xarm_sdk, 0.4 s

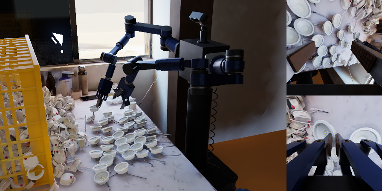R 579 -243 93, 43 25 -87, -82 -29 -49, 7. L 520 48 207, 20 -50 -84, 32 -78 54, 74. Camera 933 1618 845, -32 -88 -34, -94 34 0
right.set_servo_cartesian([579.1, -243.1, 92.8, -150.4, 4.6, -68.0])
right.set_gripper_position(80)
left.set_servo_cartesian([520.1, 48.4, 206.7, 147.3, 0.2, 22.3])
left.set_gripper_position(831)

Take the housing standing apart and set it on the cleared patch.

right.set_servo_cartesian([568.7, -308.4, 83.1, -147.3, 8.2, -80.6])
right.set_gripper_position(51)
left.set_servo_cartesian([520.1, 48.4, 206.6, 147.3, 0.2, 22.4])
left.set_gripper_position(850)
